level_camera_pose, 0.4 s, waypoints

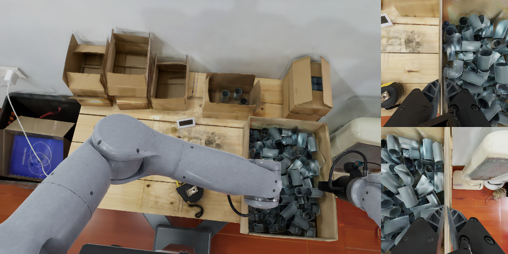R 421 838 128, 1 97 25, 100 1 -10, 4. L 176 842 157, 7 96 25, 99 -5 -9, 5. Camera 942, 0 94 35, 100 0 0
R605709282501597525600501490004 L544710289507596525599495491005

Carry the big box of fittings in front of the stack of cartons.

R606709282502597525599500490028 L544710289507596526599495490028
